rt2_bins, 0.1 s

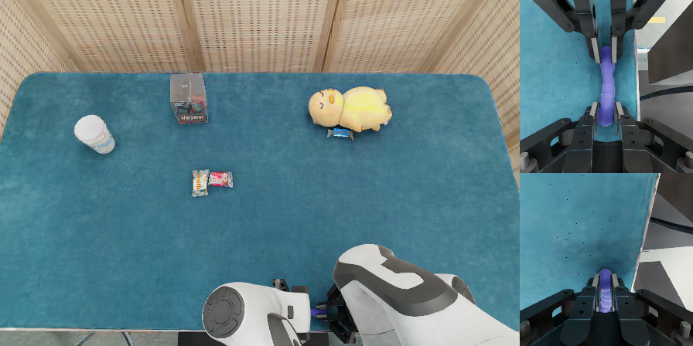R 248 -181 26, -6 50 -86, -100 1 8, 12. L 248 -100 26, -1 -34 -94, -100 1 0, 18. Camera 255 -50 858, 36 2 -93, 1 -100 -2

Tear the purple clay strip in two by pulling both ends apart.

0 128 127 134 128 128 128 254 128 129 134 128 128 128 255
